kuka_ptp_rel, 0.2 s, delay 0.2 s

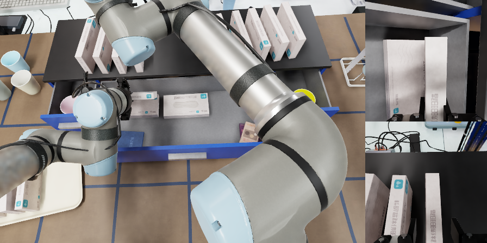R joints 121 -42 44 -118 -105 28, 751 148 259, 50 0 -87, -1 -100 0, 45. L joints -96 -106 -124 -4 94 -95, 587 186 125, 57 1 -82, 82 0 57, 21. Camera 177 -20 808, 41 4 -91, -2 -100 -5

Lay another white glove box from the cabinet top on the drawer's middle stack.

R: PTP_REL {A1 -0.01, A2 0.22, A3 1.03, A4 -1.25, A5 0.00, A6 -0.01}
R: GRIP(41.4)
L: PTP_REL {A1 -0.04, A2 -0.33, A3 0.15, A4 0.17, A5 0.02, A6 -0.03}
L: GRIP(14.8)
